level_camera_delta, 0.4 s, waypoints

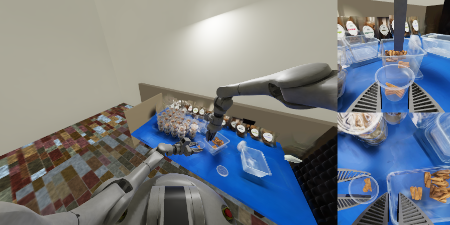R 319 584 513, 0 100 1, 94 0 35, 17. L 247 648 494, 88 34 34, 36 0 -93, 53. Base. Camera 694, 0 54 84, 100 0 0

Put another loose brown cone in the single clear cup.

R566509518499502500501 L500500500500500500498 B500500500
